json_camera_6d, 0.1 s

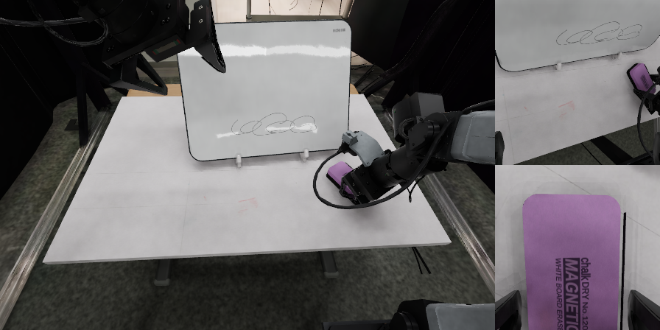R 247 44 518, -14 32 94, 84 -45 28, 71. L -84 -128 321, 38 28 88, 92 -19 -33, 98. Camera 462, 2 -60 -80
{"right": {"position": [0.247, 0.044, 0.518], "rotation": [-0.517, -0.830, 0.207, 0.844, -0.455, 0.285], "gripper": 0.071}, "left": {"position": [-0.084, -0.128, 0.321], "rotation": [-0.076, -0.940, 0.334, 0.922, -0.194, -0.334], "gripper": 0.098}}

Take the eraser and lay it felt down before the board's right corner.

{"right": {"position": [0.247, 0.043, 0.516], "rotation": [-0.518, -0.830, 0.207, 0.844, -0.455, 0.284], "gripper": 0.072}, "left": {"position": [-0.084, -0.128, 0.321], "rotation": [-0.076, -0.940, 0.334, 0.922, -0.194, -0.334], "gripper": 0.098}}
